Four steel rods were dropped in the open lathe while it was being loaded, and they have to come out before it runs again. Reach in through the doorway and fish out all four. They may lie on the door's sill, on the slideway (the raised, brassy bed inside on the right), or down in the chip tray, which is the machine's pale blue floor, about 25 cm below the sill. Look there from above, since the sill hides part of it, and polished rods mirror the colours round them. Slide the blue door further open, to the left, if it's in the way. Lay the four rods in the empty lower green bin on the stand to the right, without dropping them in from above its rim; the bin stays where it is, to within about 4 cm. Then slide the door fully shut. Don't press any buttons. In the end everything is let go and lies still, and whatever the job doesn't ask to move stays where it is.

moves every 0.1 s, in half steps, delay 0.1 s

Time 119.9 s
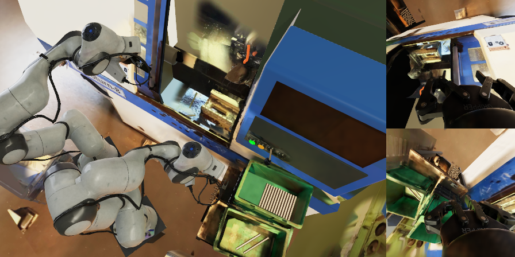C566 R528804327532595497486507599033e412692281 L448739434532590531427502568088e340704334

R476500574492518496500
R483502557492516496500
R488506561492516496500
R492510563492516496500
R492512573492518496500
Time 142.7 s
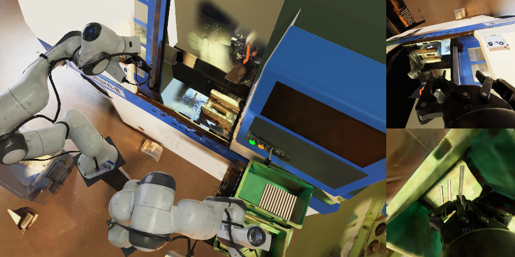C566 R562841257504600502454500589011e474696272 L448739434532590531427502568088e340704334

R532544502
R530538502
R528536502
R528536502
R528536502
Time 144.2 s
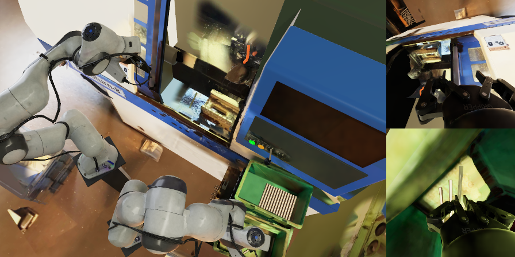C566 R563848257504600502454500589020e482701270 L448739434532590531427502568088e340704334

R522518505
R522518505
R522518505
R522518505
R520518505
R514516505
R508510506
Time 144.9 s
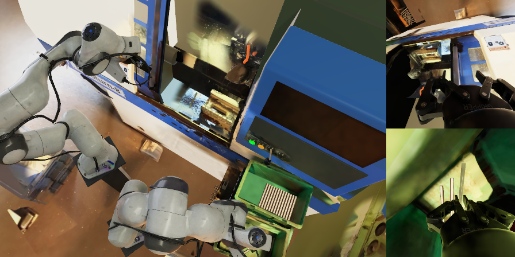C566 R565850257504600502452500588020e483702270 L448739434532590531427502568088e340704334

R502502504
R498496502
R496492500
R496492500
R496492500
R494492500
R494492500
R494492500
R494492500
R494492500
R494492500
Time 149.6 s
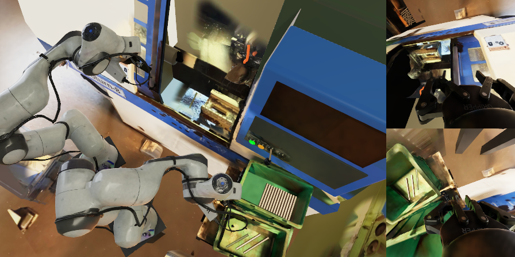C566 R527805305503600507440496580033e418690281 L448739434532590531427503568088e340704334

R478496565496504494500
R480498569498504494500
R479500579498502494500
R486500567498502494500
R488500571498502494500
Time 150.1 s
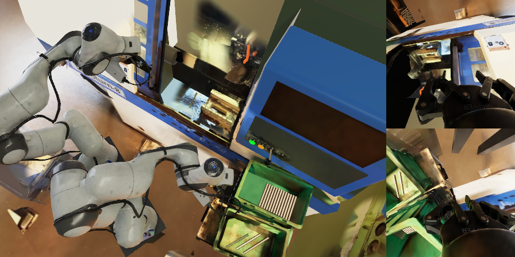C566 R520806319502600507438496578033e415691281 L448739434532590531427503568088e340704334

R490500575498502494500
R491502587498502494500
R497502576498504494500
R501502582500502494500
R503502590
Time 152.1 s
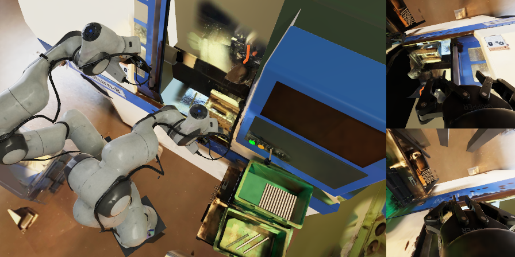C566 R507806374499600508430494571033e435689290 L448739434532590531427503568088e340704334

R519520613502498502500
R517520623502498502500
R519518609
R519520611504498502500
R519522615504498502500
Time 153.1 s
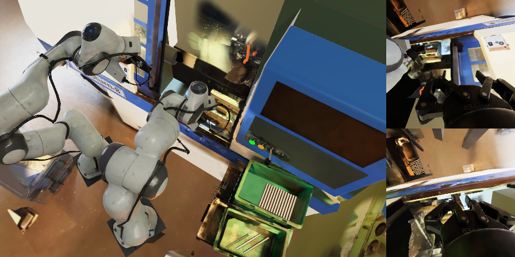C566 R505810404496600508425492566033e459694302 L448739434532590531427503568088e340704334

R518530605
R518536605
R522542605502502504500
R521548611
R520544597
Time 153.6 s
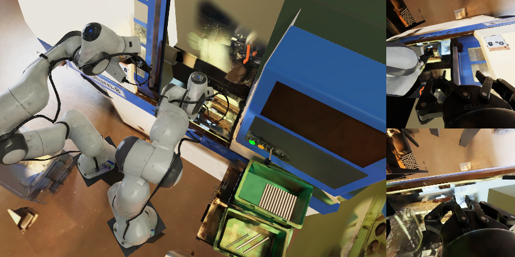C566 R503815419494599509424489564033e469701311 L448739434532590531427503568088e340704334

R520550597502504502500
R520554599
R520560605502502502500
R522554591
R522562593
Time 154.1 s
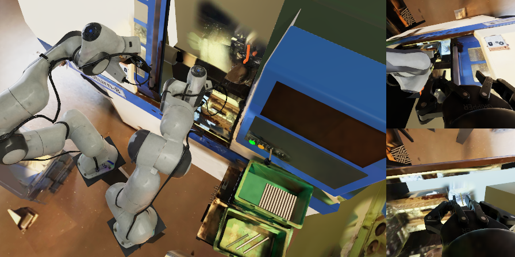C566 R500821433491599510422487562033e475710320 L448739434532590531427503568088e340704334

R524568591
R522576597500506500500
R523568583
R523576583
R525582581502506498500
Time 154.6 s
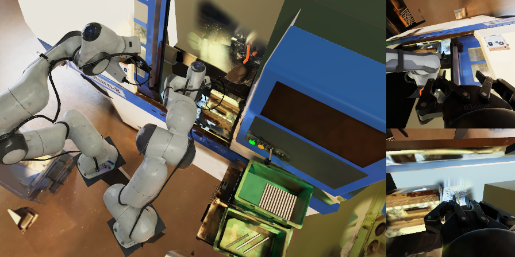C566 R498830445489599509422486560033e478721331 L448739434532590531427503568088e340704334

R525590583502506496500
R526580571500506496500
R526588567500508496500
R528594564500508496500
R530604564500508494500
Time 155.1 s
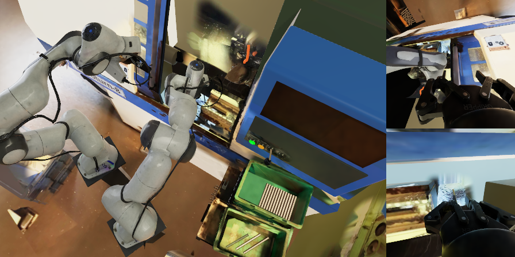C566 R497842454489599509421485559033e479733340 L448739434532590531427503568088e340704334

R529592554500508494500
R531600550502510492500
R531604546502510492500
R535606542501510490500
R534600540501510490500
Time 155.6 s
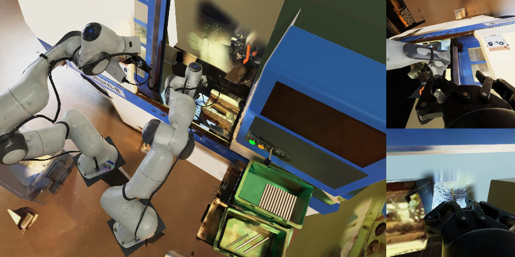C566 R496855461490599508420487559033e477745347 L448739434532590531427503568088e340704334

R534592534501510490500
R536582528503510490500
R535574522504512492500
R537564520504512492500
R537558518504512492500
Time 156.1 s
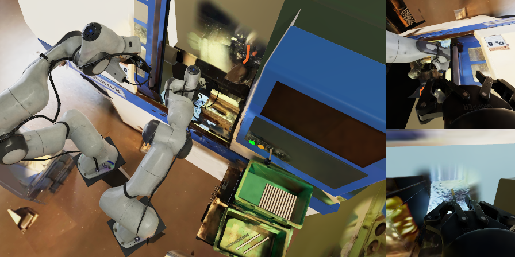C566 R496866463492599507420489559033e475755350 L448739434532590531427503568088e340704334

R535552516504510492500
R533552516504510492500
R533552514504510492500
R533552512503510490500
R533548512504510492500
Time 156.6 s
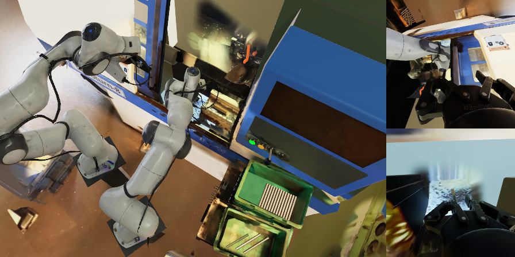C566 R496869464493599507420490559033e475759352 L448739434532590531427503568088e340704334

R533542510504510492500
R533538510504510492500
R535534510504510492500
R533532508504510494500
R533532508504510494500
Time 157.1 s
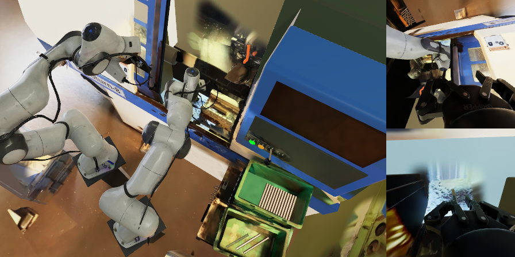C566 R497871465494600507420491559033e474761352 L448739434532590531427503568088e340704334

R533534508504510494500
R530534506504510494500
R530534506504510494500
R530534506504510494500
R530534506504510494500
R530534506504510494500
R526532506502508496500
R520526505502506498500
R512514503
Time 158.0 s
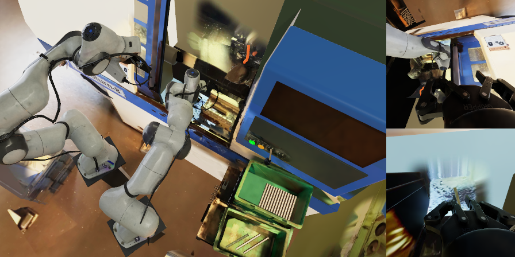C566 R500874465497600508422492562033e474763352 L448739434532590531427503568088e340704334

R506502504
R502496502
R500494502
R500496500
hold
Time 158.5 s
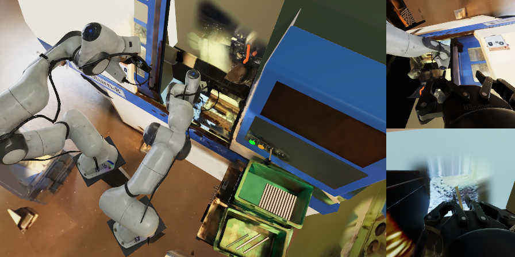C566 R501875466497600509423492563033e474765352 L448739434532590531427503568088e340704334

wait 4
R498498498
R496498500
R496516500
R496534502
R496546502
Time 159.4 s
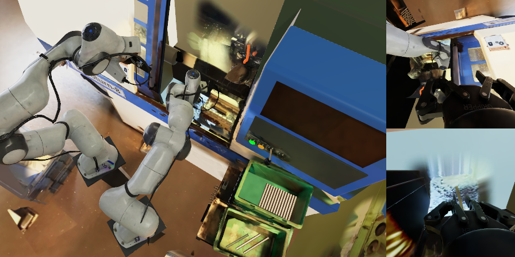C566 R501876465497600509423492563033e474767352 L448739434532590531427503568088e340704334

R496552506
R496544508
R499534510
R499522510
R501514510
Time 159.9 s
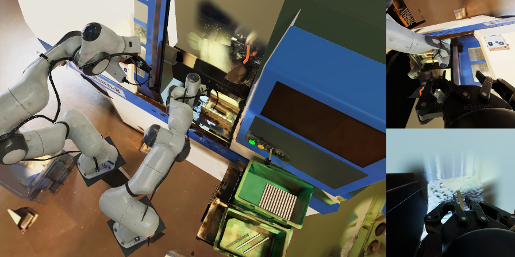C566 R500884465497600509424492564033e473773353 L448739434532590531427503568088e340704334

R500510508
R500510508
R498508506
R498506504
R498504504500496498466
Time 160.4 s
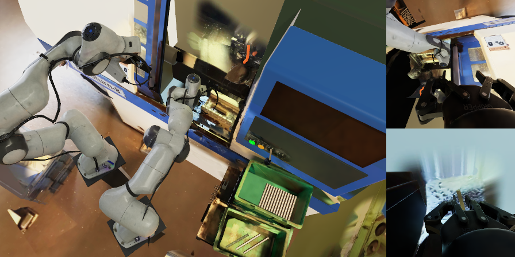C566 R501885466497600509424491564033e473775353 L448739434532590531427503568088e340704334

R498504502500496498466
R498504502500496500468
R498504500498496500484
R498504500498496500488
R498504500498496500488
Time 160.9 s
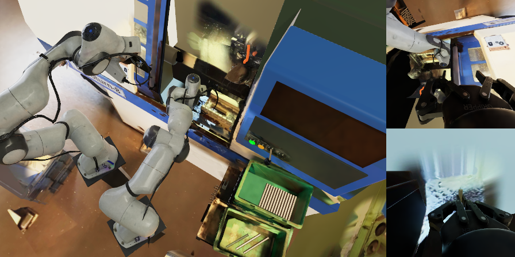C566 R501885466497600510424492564011e473776353 L448739434532590531427503568088e340704334

R496504500498496500488
R496504500
R496504500
R496504498
R496504498
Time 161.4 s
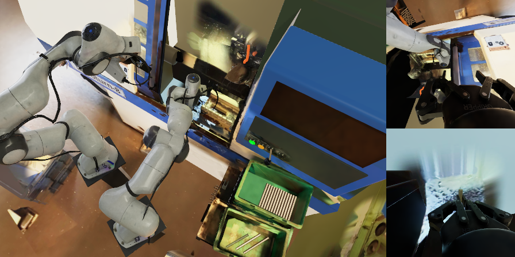C566 R501885467497600509424492565011e472775353 L448739434532590531427503568088e340704334

R496474494
R496444492500498502490
R493398480500500504490
R488356467498502508490
R485328445497506514490
R482360441495506514490
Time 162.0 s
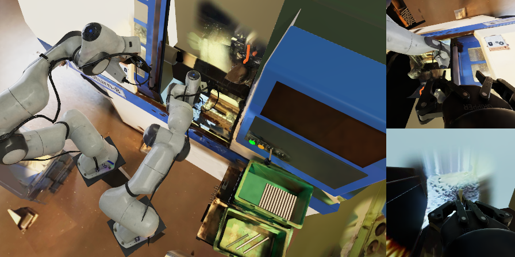C566 R502872468497599512424490565011e474766352 L448739434532590531427503568088e340704334

R477362423493508516490
R473368409493510516490
R468360400493512518490
R471390412493508516490
R478384401493510514490
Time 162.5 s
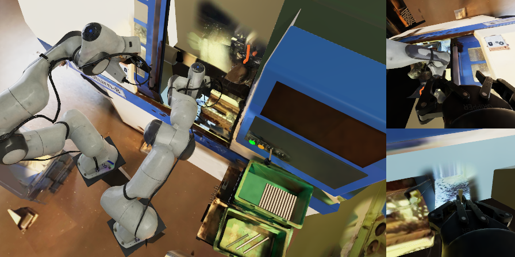C566 R501849461490599512428485568011e479743344 L448739434532590531427503568088e340704334

R481380391493510514490
R489372376493512512490
R488400393492510508490
R493398380492510506490
R496404368494510504490
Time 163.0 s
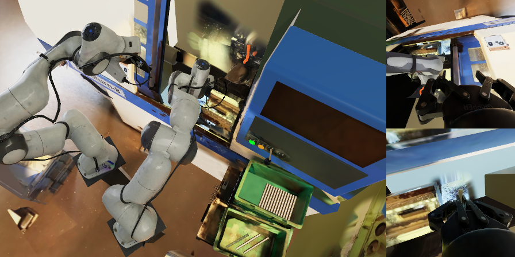C566 R503830449487599511433483572011e479724333 L448739434532590531427503568088e340704334

R503402352494512502490
R500424372494508500490
R494450400496504500490
R482474433
R475492457
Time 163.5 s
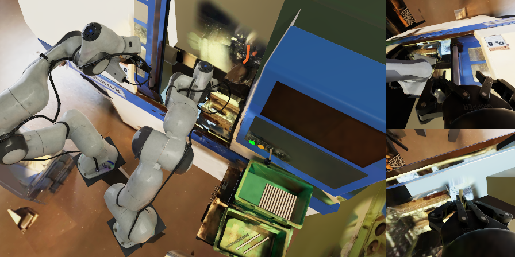C566 R506818434490599509436486576011e476711322 L448739434532590531427503568088e340704334

R478498471498500506490
R484496475500500506490
R489492479500502506490
R489492479
R489492479
R489492479
R489492479
R489492479
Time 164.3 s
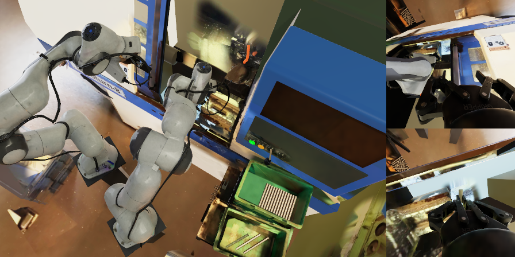C566 R504819433489599508436486576011e475710321 L448739434532590531427503568088e340704334

R491490479
R495490480
R497490486
R497492490
R498494494
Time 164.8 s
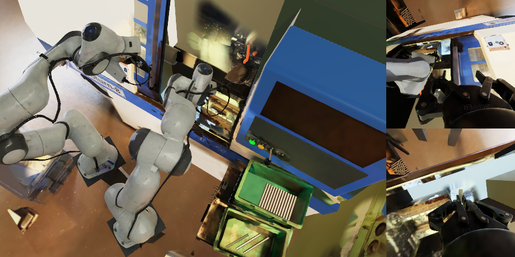C566 R504818431487599508437485576011e475709320 L448739434532590531427503568088e340704334

R498496496
R498496496
R500496496
R500496496
R500496496
R500496496
R500496496
R500496496
R500496498
hold
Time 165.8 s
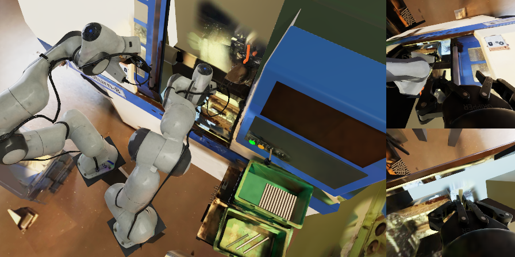C566 R503818430487599508437485576011e474708320 L448739434532590531427503568088e340704334

hold
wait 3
R509490475500502498490
R515476449500504496490
R521464423500504494490
R520464429500504492490
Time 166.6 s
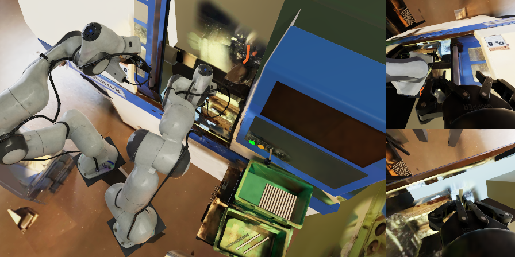C566 R505816426487599508438485577011e472706317 L448739434532590531427503568088e340704334

R517464419498504492490
R511466417498506492490
R511470409498506492490
R510476425500506492490
R509476421500506492490
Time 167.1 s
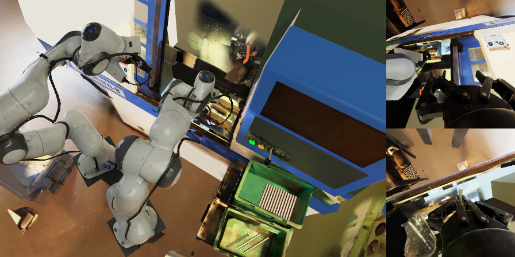C566 R508810411491599507440489579011e465698308 L448739434532590531427503568088e340704334

R507476417500506492490
R507474409500506494490
R506478426500506494490
R503476422500506494490
R501476420500506494490
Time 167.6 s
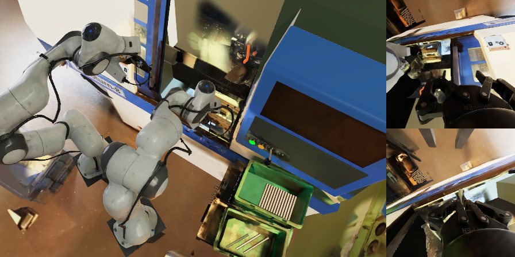C566 R509807396493600507443491582011e455692299 L448739434532590531427503568088e340704334

R499474412500508494490
R502476428500506494490
R501474424500506492490
R499474422500506494490
R499472412500508494490
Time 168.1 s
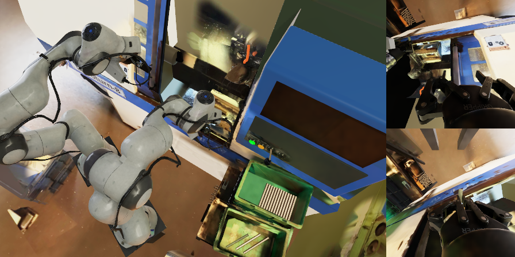C566 R510804382495600506447492584011e445689292 L448739434532590531427503568088e340704334

R500474428500506494490
R499472424500506494490
R499468420498506494490
R499466412498506496490
R500468428498506496490
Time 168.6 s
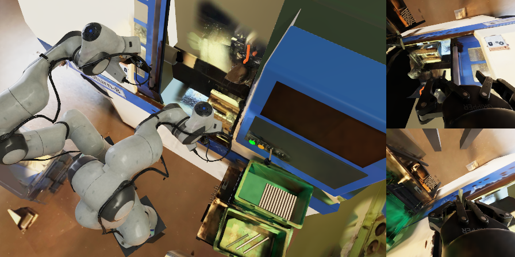C566 R511801367498600506451494587011e434688285 L448739434532590531427503568088e340704334

R502464426500506496490
R503462424500506496490
R505460414500506496490
R504464430
R508462427500504496490
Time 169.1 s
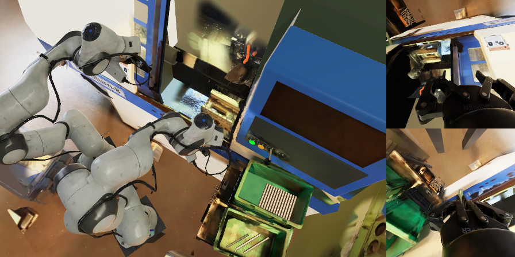C566 R512797352501600506456495589011e424689279 L448739434532590531427503568088e340704334

R510460425498504494490
R515458417498506494490
R514462431498504494490
R520462425496506494490
R523464418496506494490
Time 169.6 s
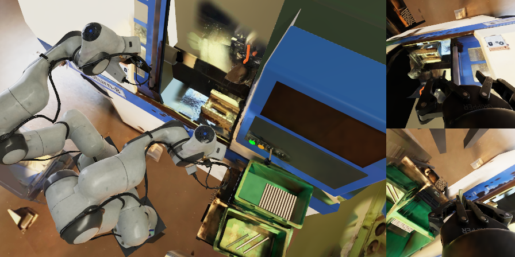C566 R514792339503600507460494591011e415691274 L448739434532590531427503568088e340704334

R529462408494506494490
R525468420494504494490
R529468416492504494490
R531470414492504492490
R534470404492506492490
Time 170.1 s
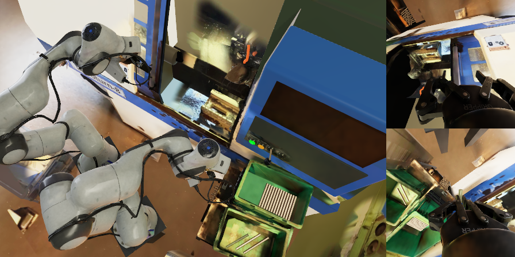C566 R519788326504600508464494593011e410693272 L448739434532590531427503568088e340704334

R529474418492504494490
R531476414492506496490
R533478412490506497490
R538480402490508497490
R531480416490506497490
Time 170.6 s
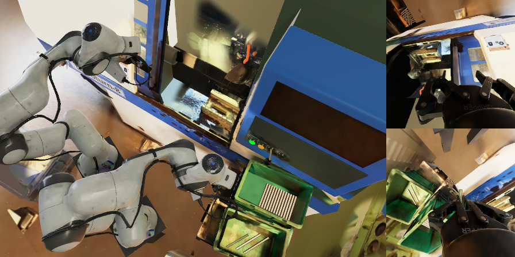C566 R524787312506599508469494595011e408694272 L448739434532590531427503568088e340704334

R533482414490506499490
R537484412490506499490
R542486403490508499490
R539486417490506499490
R545492415490506501490
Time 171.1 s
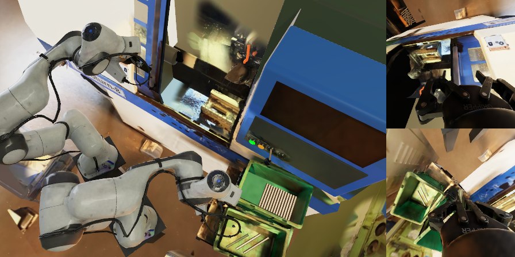C566 R528787298507599508475494597011e408694272 L448739434532590531427503568088e340704334

R551496413490508501490
R558500404490508501490
R557502418490506503490
R563510416488506503490 L502500502502502498464
R567516412488506505490 L502500502504504494464
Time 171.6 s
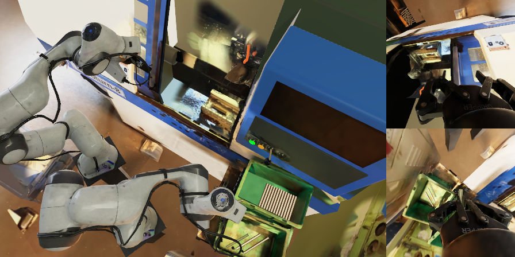C566 R532787285508599509480493598011e410693273 L449738434532590531427503568087e340704334

R572522403486506505490 L502500504505506490465
R565520416488504505490 L502502502505506490483
R567530418488504505490 L500504498507506488500
R567538418486502505490 L500502494509508485500
R571546412486502505490 L499502490509508481500
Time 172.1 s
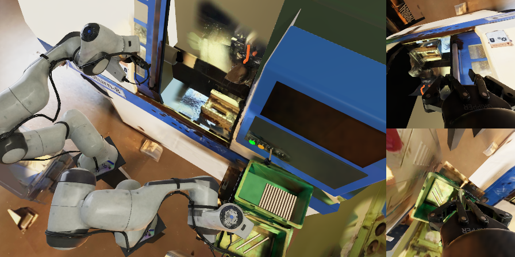C566 R538792273508599508484493599011e419690273 L450739436536587533429503570052e339705334

R562540424486502507490 L495500486507508484500
R560552432486498507490 L493500484509508483500
R561564440486496505490 L495498484509508481500
R561578444486494505490 L497498486511510479500
R553568453488494505490 L497500484509508483500
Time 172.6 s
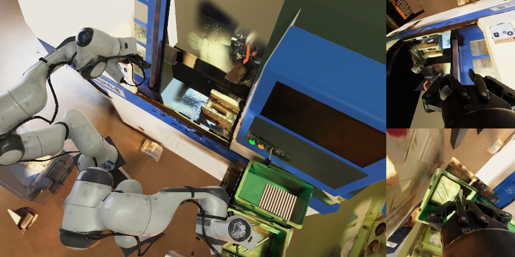C566 R545802264508599506486495599011e431688273 L451738438545582536432505573052e335708333

R548576463488492505490 L497502484507508484500
R547582475490492505490 L497500486509508481500
R547590483490490505490 L499500488509508481500
R541578487492492504490 L499500486507508484500
R538586496494492504490 L499502484509508483500
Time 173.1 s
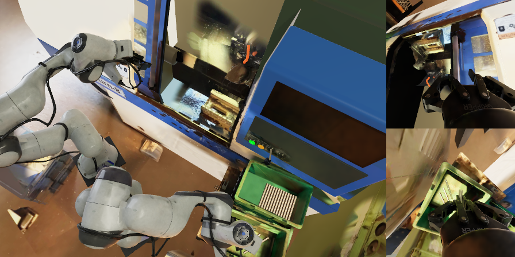C566 R548816260506600503482498598011e445688274 L451739439552576539435506576052e332711333

R536590500496492502490 L501500486509508481500
R534598502496492502490 L503502488511510479500
R530584502496492502490 L501502486509508483500
R528590502496492502490 L507510490507508484500
R526588502496494502490 L514512493507506486500
